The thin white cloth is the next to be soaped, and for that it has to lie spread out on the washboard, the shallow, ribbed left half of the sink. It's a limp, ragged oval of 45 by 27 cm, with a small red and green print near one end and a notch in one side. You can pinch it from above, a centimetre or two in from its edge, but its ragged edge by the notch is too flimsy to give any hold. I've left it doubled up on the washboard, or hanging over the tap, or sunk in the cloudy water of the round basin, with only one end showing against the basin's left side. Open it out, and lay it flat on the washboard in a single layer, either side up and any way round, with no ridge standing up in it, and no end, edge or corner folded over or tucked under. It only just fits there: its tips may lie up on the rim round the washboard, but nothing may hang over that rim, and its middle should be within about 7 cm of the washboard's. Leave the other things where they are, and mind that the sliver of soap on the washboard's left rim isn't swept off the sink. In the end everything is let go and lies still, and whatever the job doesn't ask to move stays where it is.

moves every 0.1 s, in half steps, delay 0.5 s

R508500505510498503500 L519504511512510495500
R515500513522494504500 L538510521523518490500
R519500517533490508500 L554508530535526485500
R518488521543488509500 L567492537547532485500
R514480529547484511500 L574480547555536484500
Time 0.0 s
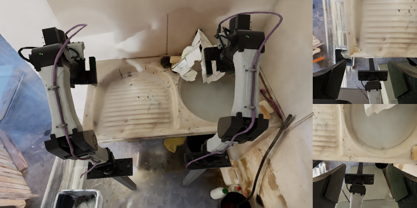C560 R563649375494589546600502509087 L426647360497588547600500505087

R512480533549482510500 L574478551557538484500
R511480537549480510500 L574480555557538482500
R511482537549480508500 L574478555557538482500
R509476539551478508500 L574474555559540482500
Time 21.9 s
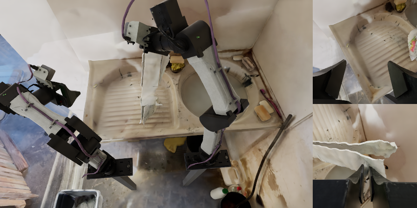C560 R496617383451560563517435574009 L409653361545532584588500453087

R469500548517500491492
R476508534511500491492
R482506529510500493492
R488498523512502495492
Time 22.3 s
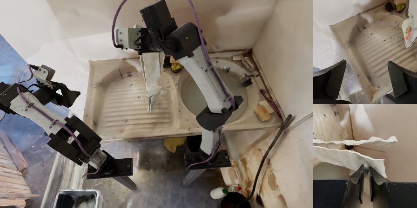C560 R491615389454556569502423563009 L409653361545532584588500453087

R488498525510502495492
R488504525508502493492
R488508525507502491492
R488504525508502493492
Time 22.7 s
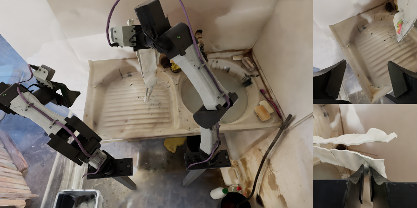C560 R486614395454551573501418557009 L409653361545532584588500453087

R492498523510502495492
R495496518508502495492
R499498514506502496492
R501504512504502494492
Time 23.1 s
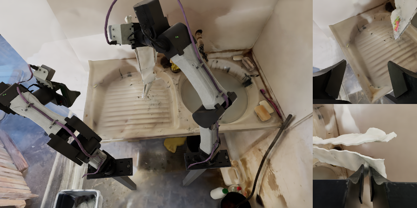C560 R484613397453547575502416554009 L409653361545532584588500453087

R501506510504502494492
R501506510504502494492
R501506510504502494492
R501510508502502494492
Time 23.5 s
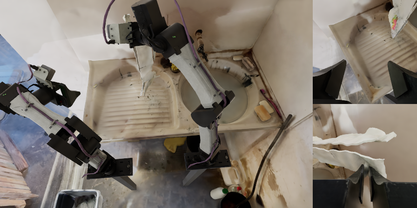C560 R483612399452545576502415552009 L409653361545532584588500453087

R500512506500502494492
R498514504
R498514504
R498512502
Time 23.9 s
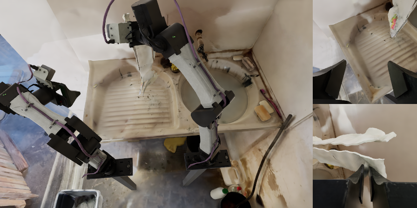C560 R483611399452544576502414551009 L409653361545532584588500453087

R500508500
hold
hold
hold
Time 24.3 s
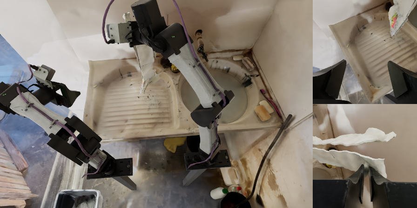C560 R483612400454544577501413550009 L409653361545532584588500453087

hold
hold
hold
hold
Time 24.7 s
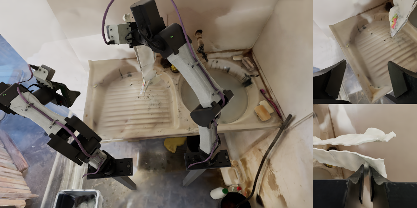C560 R483613401454545577500413550009 L409653361545532584588500453087

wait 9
R483502485505500492492
R464506473511500483492
R451508463514498479492
R454502469516500479492
R469496482519504483492
R486488497515506489492
R486490501515506491492
R486492501513506491492
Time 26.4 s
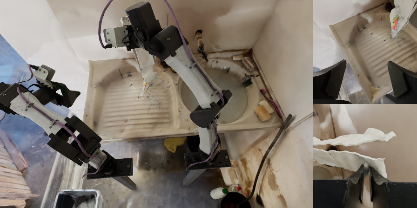C560 R479614398456546577495413549009 L409653361545532584588500453087

R482492497514504493492
R478496498512502493492
R480498499510502493492
R480498499510502493492
